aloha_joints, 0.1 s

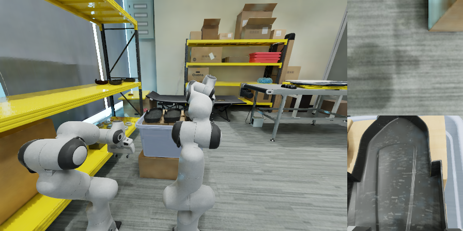R joints 6 -7 -17 -90 16 107 28, 575 -320 649, 45 21 -87, 13 -98 -18, 49. L joints 0 -38 1 -158 1 120 44, 330 252 313, -1 0 -100, 0 -100 0, 78. Camera -520 -225 943, 94 9 -32, 10 -100 0
[-0.002, -0.662, 0.010, -2.762, 0.015, 2.088, 0.776, 1.00, 0.112, -0.131, -0.296, -1.573, 0.276, 1.869, 0.483, 0.63]

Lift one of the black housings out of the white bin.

[-0.002, -0.662, 0.010, -2.762, 0.015, 2.088, 0.776, 1.00, 0.098, -0.073, -0.324, -1.595, 0.310, 1.947, 0.417, 0.65]
